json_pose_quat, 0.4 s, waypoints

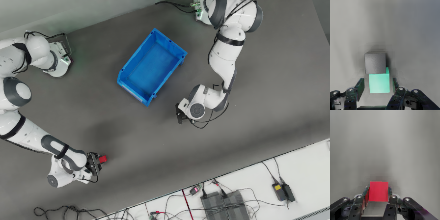R 662 -431 30, 0 43 -91, 100 -2 -1, 35. L 561 191 24, -1 2 -100, -99 15 1, 56. Camera 563 22 1403, -5 2 -100, 32 95 0
{"right": {"position": [0.662, -0.431, 0.030], "rotation": [0.156, -0.697, -0.683, -0.152], "gripper": 0.035}, "left": {"position": [0.561, 0.191, 0.024], "rotation": [0.002, -0.653, 0.758, 0.009], "gripper": 0.056}}

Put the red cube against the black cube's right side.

{"right": {"position": [0.663, -0.416, 0.044], "rotation": [0.154, -0.697, -0.683, -0.154], "gripper": 0.000}, "left": {"position": [0.562, 0.201, 0.049], "rotation": [0.002, -0.652, 0.758, 0.009], "gripper": 0.062}}
